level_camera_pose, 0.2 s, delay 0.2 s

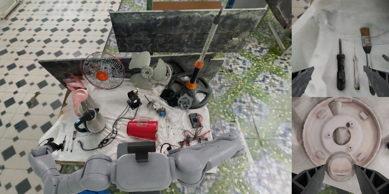R 150 1259 237, -5 98 17, 96 0 27, 40. L -699 1244 339, -8 85 52, 100 7 4, 78. Camera 1329, -2 85 52, 100 2 0
R537815309495598517596500527040 L325811335492585552600507504078

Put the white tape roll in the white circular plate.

R538820309496599516596500526000 L325811335493585551600506504078
